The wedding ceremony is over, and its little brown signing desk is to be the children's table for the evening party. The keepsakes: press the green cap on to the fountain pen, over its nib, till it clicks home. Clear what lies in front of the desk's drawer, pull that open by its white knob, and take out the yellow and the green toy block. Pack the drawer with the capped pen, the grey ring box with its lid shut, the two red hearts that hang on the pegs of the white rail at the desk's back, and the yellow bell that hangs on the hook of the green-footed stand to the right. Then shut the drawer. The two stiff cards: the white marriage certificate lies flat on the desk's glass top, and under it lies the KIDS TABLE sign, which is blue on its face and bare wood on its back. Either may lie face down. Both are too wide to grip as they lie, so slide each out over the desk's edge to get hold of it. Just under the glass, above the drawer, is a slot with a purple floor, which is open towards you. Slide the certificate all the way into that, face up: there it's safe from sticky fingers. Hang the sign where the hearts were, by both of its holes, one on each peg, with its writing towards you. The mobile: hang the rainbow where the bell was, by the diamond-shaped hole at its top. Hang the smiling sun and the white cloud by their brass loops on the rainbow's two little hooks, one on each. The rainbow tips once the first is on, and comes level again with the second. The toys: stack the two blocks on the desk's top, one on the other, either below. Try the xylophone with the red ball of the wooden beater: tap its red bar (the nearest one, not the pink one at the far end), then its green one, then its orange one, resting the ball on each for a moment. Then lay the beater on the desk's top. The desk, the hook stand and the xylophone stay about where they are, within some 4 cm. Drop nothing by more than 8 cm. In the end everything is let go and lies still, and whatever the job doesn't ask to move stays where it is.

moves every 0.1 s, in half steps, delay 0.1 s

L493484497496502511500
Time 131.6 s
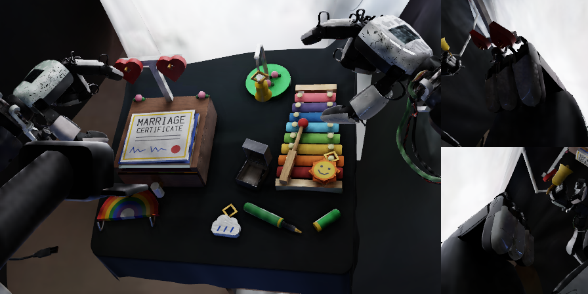C553 R513627371407537509512551415100 L421636381593533485527467591094

L489468494491504522500
L474450492493502530486
L462442492495498533486
L473454498499492533476
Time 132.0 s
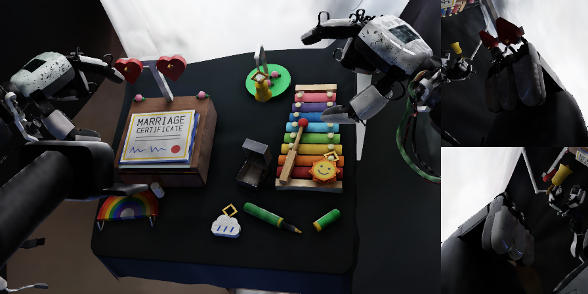C553 R513627371407537509512551415100 L420632377585547476537478590088

L489466508505486528482
L517482507506482525474
L540494508508482525482
L563512500512480522476
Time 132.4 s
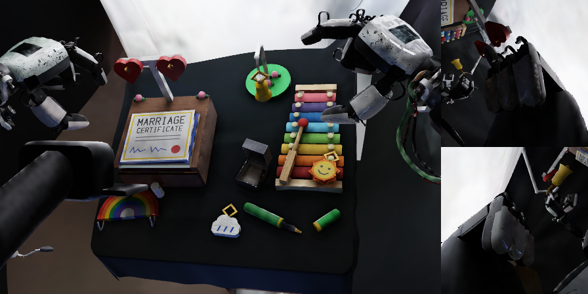C553 R513627371407537509512551415100 L417628379574565485532485594059

L575526498520480525483
L580552495531480527487
L591572487534486523494
L578582491533490517500
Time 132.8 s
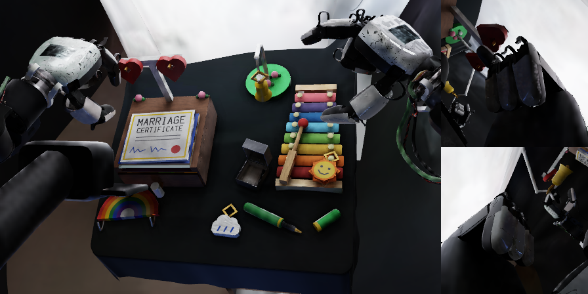C553 R513627371407537509512551415100 L426632382563577511518472594037

L562580506532490509500
L544564511527492506500
L532550511521494503500
L523530504510498500500
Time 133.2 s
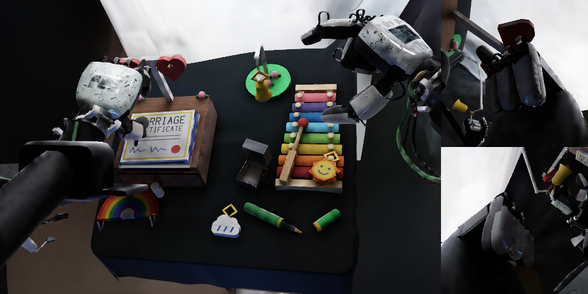C553 R513627371407537509512551415100 L436643384557576532515452587036

L512518500
L504506499
hold
hold
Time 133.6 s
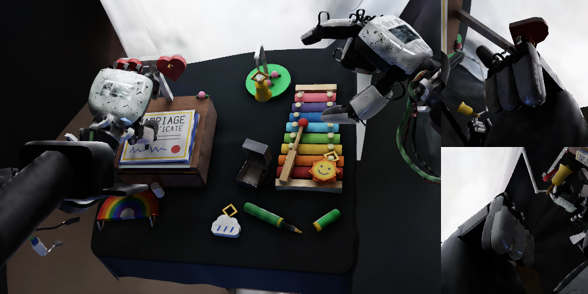C553 R513627371407537509512551415100 L438646384557575534514450586036

hold
L498514498
L500528498
L500534498
L504534497
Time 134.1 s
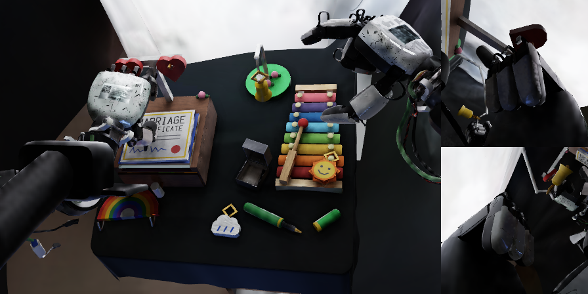C553 R513627371407537509512551415100 L437649385556575536513449585036

L506520497
L502510498
L500508476
L496508454
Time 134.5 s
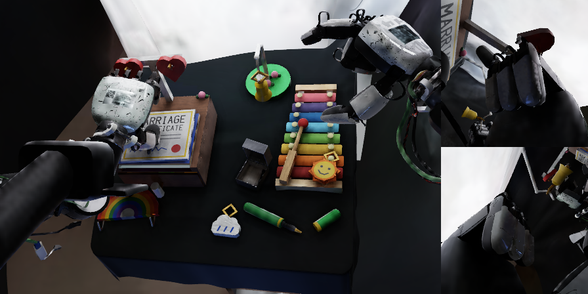C553 R513627371407537509512551415100 L437651385556574537513448584036

L495508444
L495508444
L496508464
L499508482
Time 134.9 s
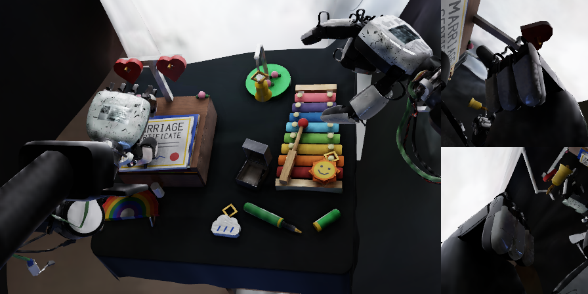C553 R513627371407537509512551415100 L436651377557574537513447584035

L499508492
L499508494
L499508494
L499508494
L499506496
L499506496
L499506496
L500504498
L500504498
L500504498
L500504498
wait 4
L500502486
L498502474
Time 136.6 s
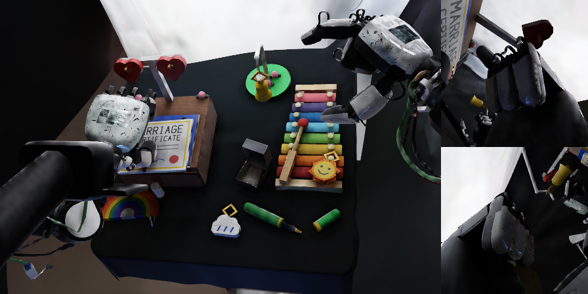C553 R513627371407537509512551415100 L436651376556574537513448584035

L496502466
L498502466
L500496478
L502490489
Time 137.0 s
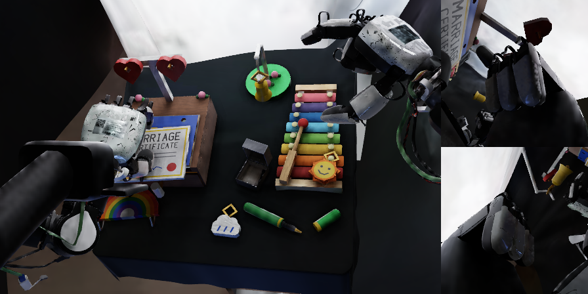C553 R513627371407537509512551415100 L435651371556574537513448584034

L495474493494494491500
L487458494491488483500
L466460493482472466500
L448464494478456451500
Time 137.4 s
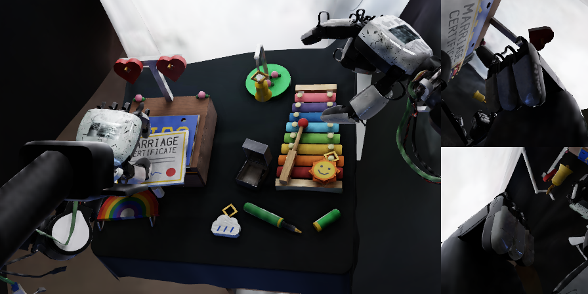C553 R513627371407537509512551415100 L433651366560574530504460591034

L435466499475446449500
L433466501477446449500
L440468502477446449500
L440472502474446452500
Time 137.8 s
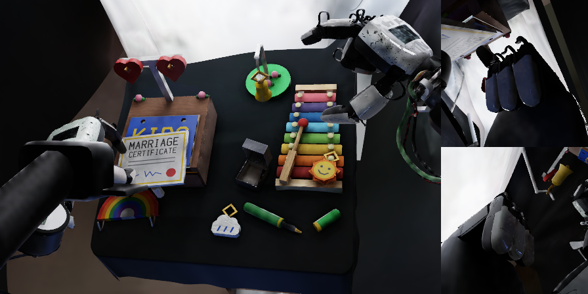C553 R513627371407537509512551415100 L423652361573558536460493591034

L445474501475446449500
L449478500475444449500
L452486492474444454500
L457488487474442454500
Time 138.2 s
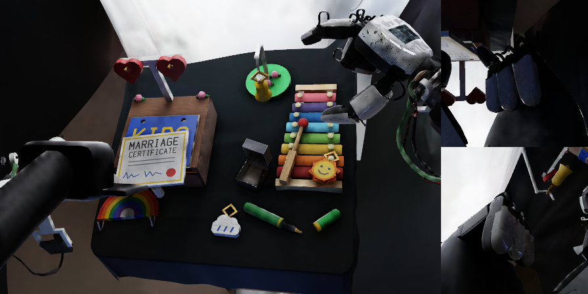C553 R513627371407537509512551415100 L416653355575542550435537566034

L468492479474442456500
L478496475473442458500
L498500474471446458500
L512502476470446456500
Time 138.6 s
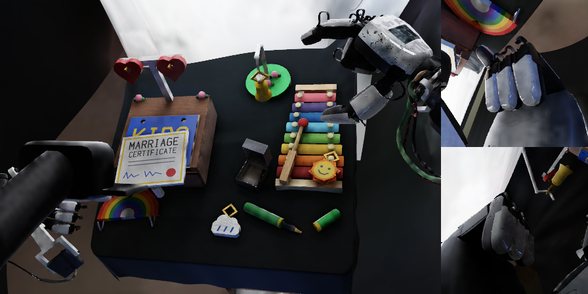C553 R513627371407537509512551415100 L415655346563533570436573523034

L525506490472448454500
L531510503474448454500
L529514526479454459500
L528518536482460464500
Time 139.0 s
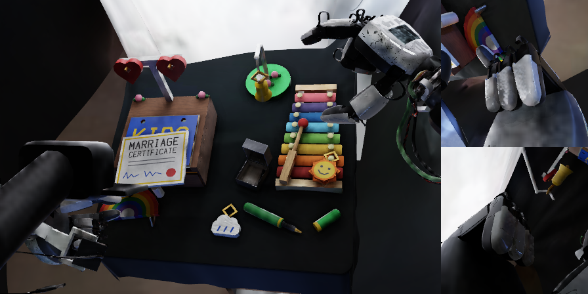C553 R513627371407537509512551415100 L421656342544532584467593483034

L518516537490470475500
L511516533493480485500
L503510520497492494500
L498504512
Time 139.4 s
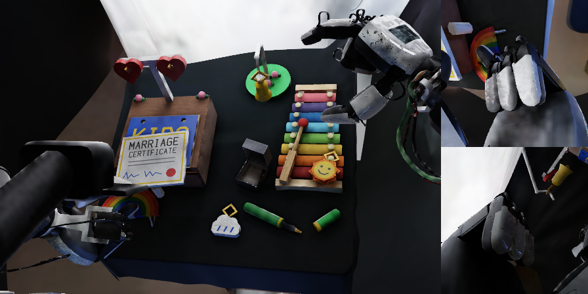C553 R513627371407537509512551415100 L426659347531533589490594469034

L495502507503504506500
L493500505503502506500
L493500505503502506500
L493500505503504506500
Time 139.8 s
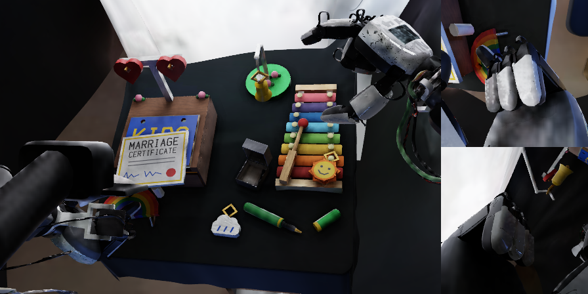C553 R513627371407537509512551415100 L426659348531533589491594468034

L495500505
L497498505
hold
hold
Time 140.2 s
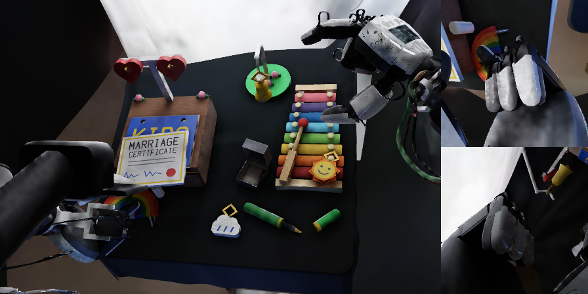C553 R513627371407537509512551415100 L426659348532533589489595469034

hold
hold
L504498512500496500495
L510498521500494500495
L514496526502494498500
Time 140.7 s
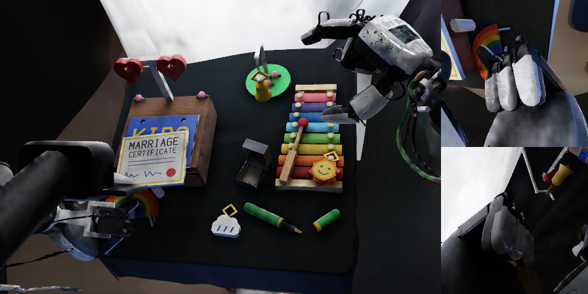C553 R513627371407537509512551415100 L425659350529533590489594469033

L516496524500494498500
L512498514500498500471
L507500505500500500471
L504502499500500500484
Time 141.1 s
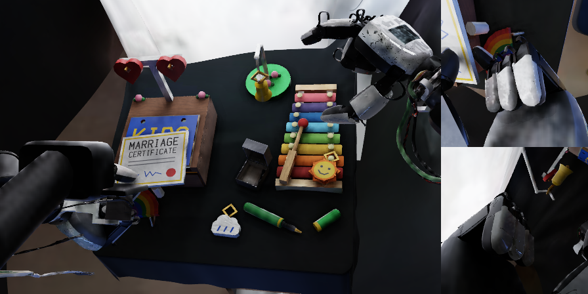C553 R513627371407537509512551415100 L427658354527532591491595470012

hold
hold
hold
hold
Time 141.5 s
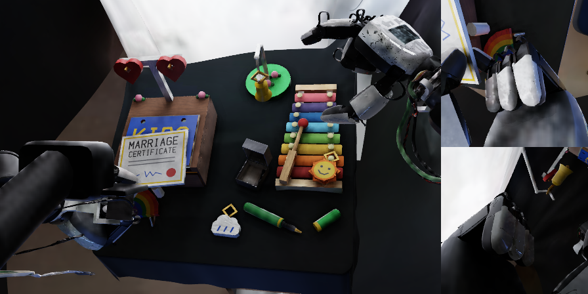C553 R513627371407537509512551415100 L427658354527532591491595470005

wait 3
L499494480500502500499
L495488460
L487488435498508500500
L479492422500512500500
L474500427500510500500
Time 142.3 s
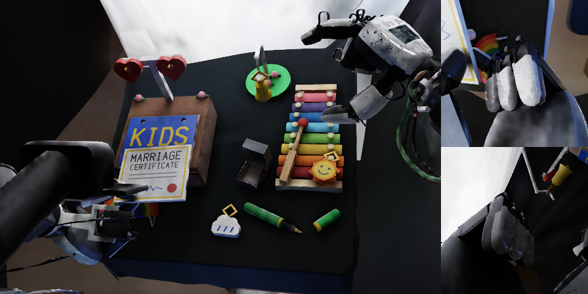C553 R513627371407537509512551415100 L428658345532533589489594469005

L474508429500508502500
L480524455
L490538475
L500526502
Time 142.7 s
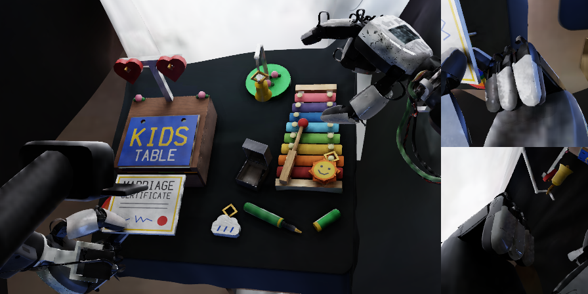C553 R513627371407537509512551415100 L423661334535533588486594470005

L509514515
L507504517
L502500512
L501498504
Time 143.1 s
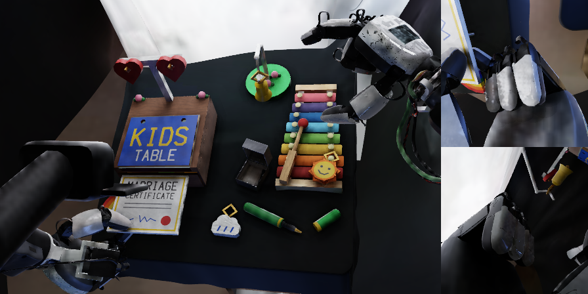C553 R513627371407537509512551415100 L424663336536533587487594470005

L499498504
L499498504
hold
hold
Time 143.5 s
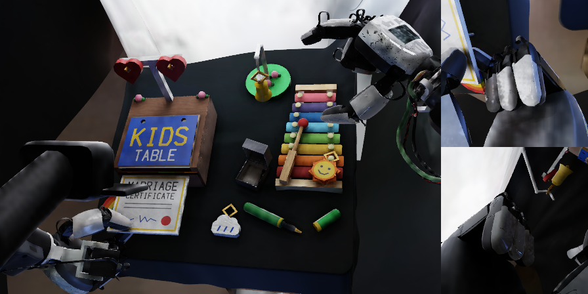C553 R513627371407537509512551415100 L424663336536533587487594470005

L499494508
L500490512
L500492522
L498496527
L499498531
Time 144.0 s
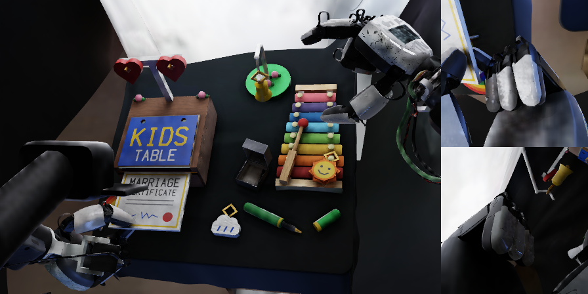C553 R513627371407537509512551415100 L425662338537533587487594469005

L503500530
L503500520
L501500508
hold
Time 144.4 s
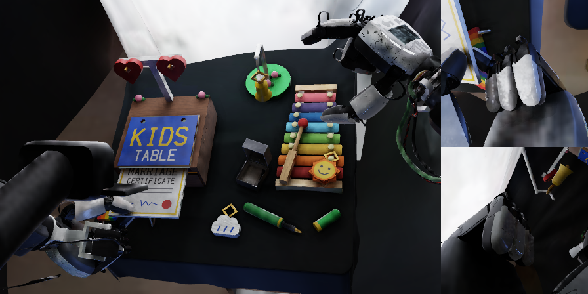C553 R513627371407537509512551415100 L425662342536533588487594470005

hold
L504502522
L506502546500500498500
L508500561
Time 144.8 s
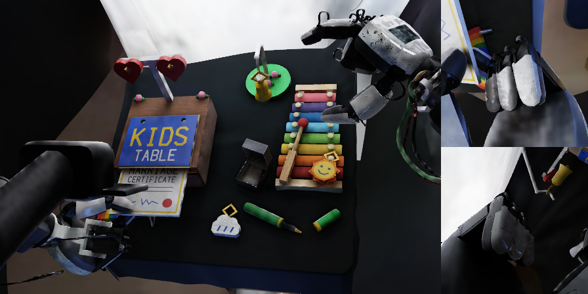C553 R513627371407537509512551415100 L425662344536533587487594470005

L509502567
L510502557502500498500
L508502545
L504502526500500500514
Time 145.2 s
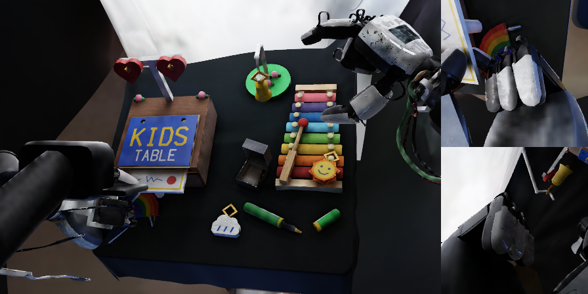C553 R513627371407537509512551415100 L426662355537532587488595470005

L504502512500500500513
L502502502500500500508
L500500500500500500505
L500500498
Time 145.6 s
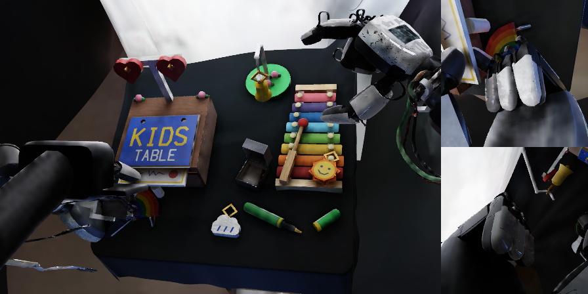C553 R513627371407537509512551415100 L427662358537532587488595471007

hold
L500500500500500500517
L500500500500500500517
L500500500500500500514
L500500500500500500509
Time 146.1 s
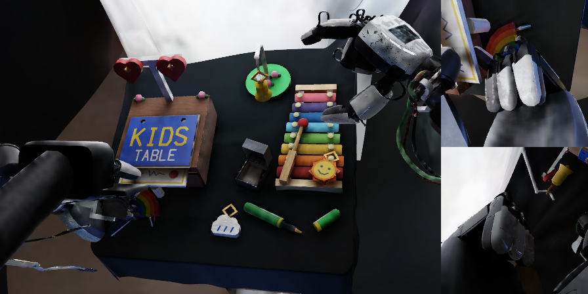C553 R513627371407537509512551415100 L427662358537532587488595471016

L500500500500500500507
L500500500500500500505
L500500500500500500505
L495500472
L490500443
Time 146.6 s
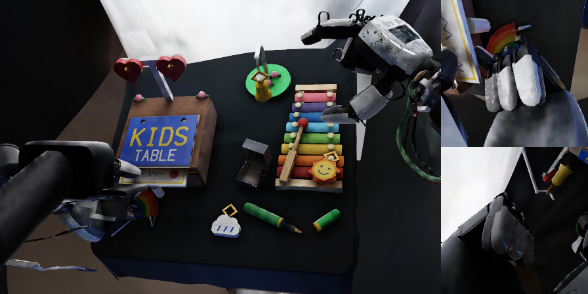C553 R513627371407537509512551415100 L427662358537531588489595471020

L506492450490500504517
L514480477485500507517
L527468504487500504534
L526470510485500505529
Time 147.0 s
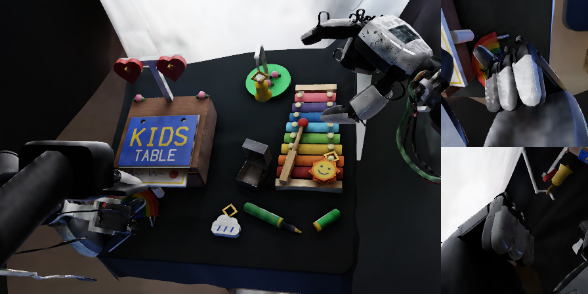C553 R513627371407537509512551415100 L429660350536538585486592465032

L528468510483500507535
L536464508481502507527
L536466508483504507519
L532468511485504507511
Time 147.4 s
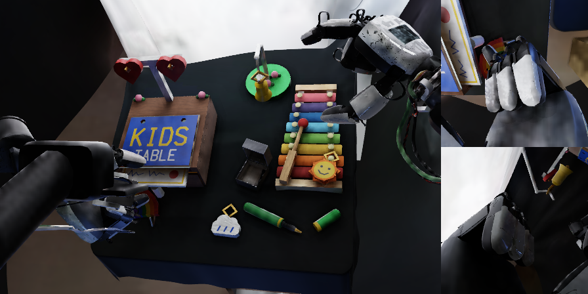C553 R513627371407537509512551415100 L433654352533550580482587453062

L521482507490502504508
L513492504496502501506
L504500499498502500505
L502502500500500500505
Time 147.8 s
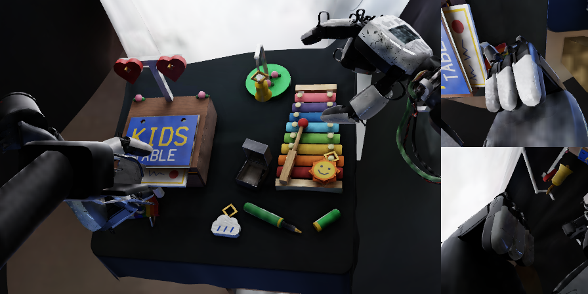C553 R513627371407537509512551415100 L436651353532555577480584449067

hold
hold
L503500520
L507500541
L508500549
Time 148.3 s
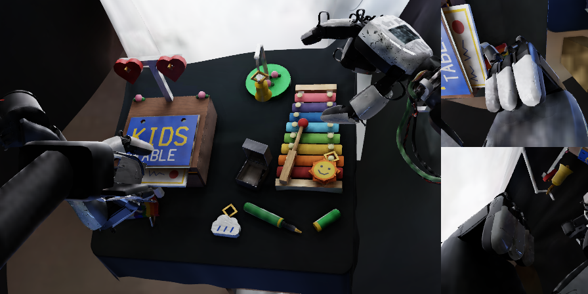C553 R513627371407537509512551415100 L436651355532556577480583448067

L510502547
L510502537
L507504531
L505502517
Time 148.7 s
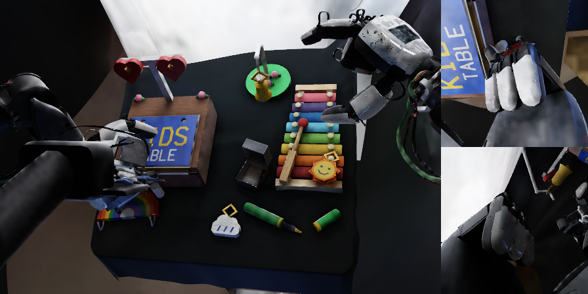C553 R513627371407537509512551415100 L437651363532555577480583449067

L503502508
hold
hold
L501500508500500500506
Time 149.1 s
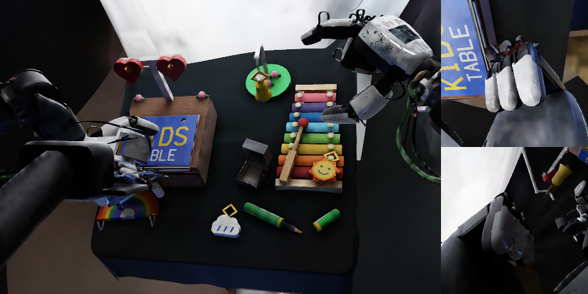C553 R513627371407537509512551415100 L438652364532556577480583448067

L502500514500500500506
L501500518500500500506
L503500520502500500505
L502498524504498499505
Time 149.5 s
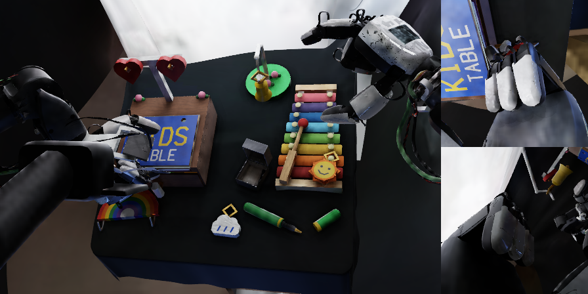C553 R513627371407537509512551415100 L438652364533557575479582447069

L500500500500500500505
L500500500
hold
L501500504
L491488485505506503500
L480476465507512505500
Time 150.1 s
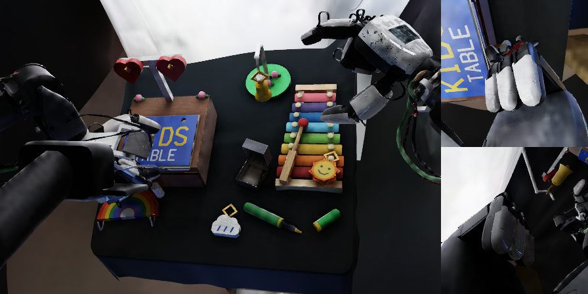C553 R513627371407537509512551415100 L438652364533558574478582447070

L456492457513532520492
L433516461522550537492
L421532464524558545482
L420538461522560547483
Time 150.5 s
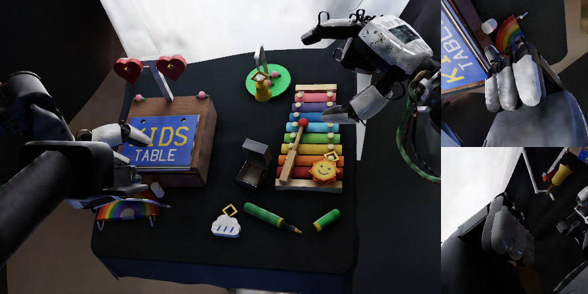C553 R513627371407537509512551415100 L430652359544554572451582469066

L426540480524560545482
L433540497525560540489
L456540513522554533494
L474542516519548527500
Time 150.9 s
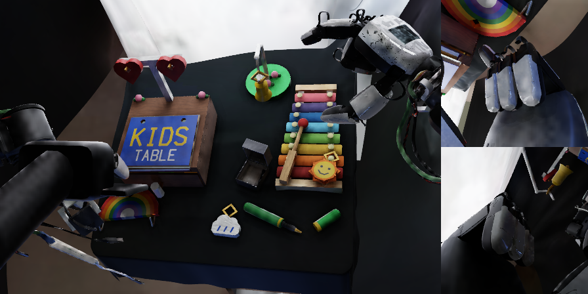C553 R513627371407537509512551415100 L416659358556557560423563511045

L492536512511536520500
L503532504507528515500
L506520499501516508500
L505510495498506502500
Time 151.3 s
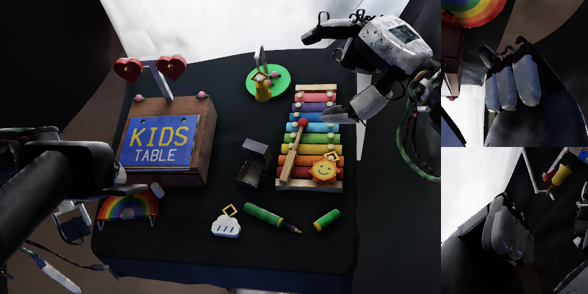C553 R513627371407537509512551415100 L413665361561560552421550534044

L502504498
hold
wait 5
L499516496
L499530494
